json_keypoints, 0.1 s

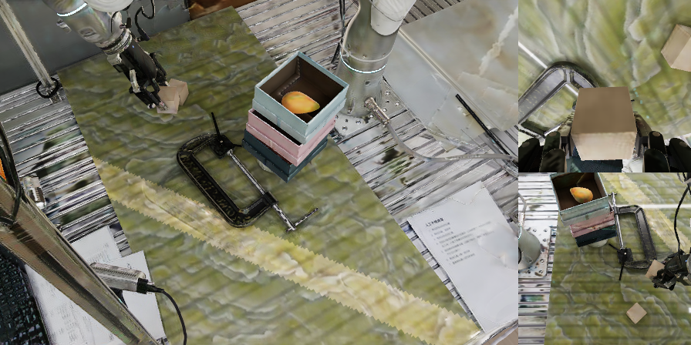R 506 -130 148, -32 22 -92, -56 -83 -1, 49. Camera 650 595 1007, -25 -43 -87, -87 48 1
{"arm": {"points": [544.3, -157.2, 258.7, 525.3, -101.9, 148.4, 486.9, -158.7, 147.9]}}

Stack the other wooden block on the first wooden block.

{"arm": {"points": [512.7, -229.2, 257.0, 486.8, -187.8, 146.5, 468.1, -209.3, 146.5]}}
